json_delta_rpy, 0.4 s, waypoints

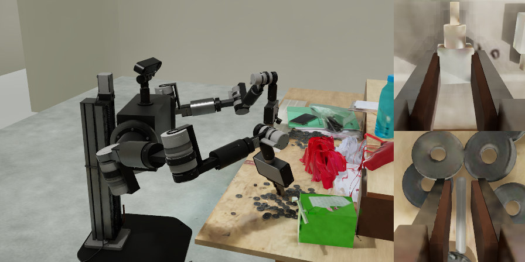R 668 -349 16, 30 28 -91, 68 -73 0, 10. L 632 245 21, 0 0 -100, -20 -98 0, 15. Base. Head -18 22. Camera 569 -1861 802, -13 93 -34, 99 14 0

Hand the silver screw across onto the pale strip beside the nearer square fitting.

{"right": {"position": {"x": 0.7, "y": -1.2, "z": 0.0}, "rotation": {"roll": -0.1, "pitch": 0.1, "yaw": 0.0}, "grip": 0.00}, "left": {"rotation": {"roll": -0.1, "pitch": 0.0, "yaw": -0.2}, "grip": 0.40}, "head": {"pan": 0.1, "tilt": 0.0}}
